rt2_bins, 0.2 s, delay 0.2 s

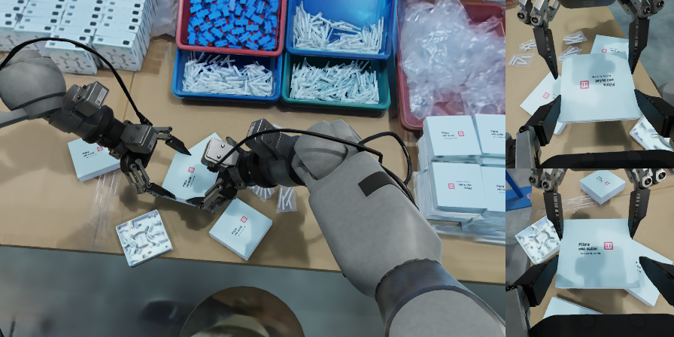R 541 -42 87, 0 71 -70, 100 0 0, 97. L 538 -14 83, 0 -71 -71, -100 -1 0, 84. Camera 240 -239 852, 41 12 -90, 28 -96 0

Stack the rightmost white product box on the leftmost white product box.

0 128 120 133 128 129 128 0 128 132 128 128 128 128 147
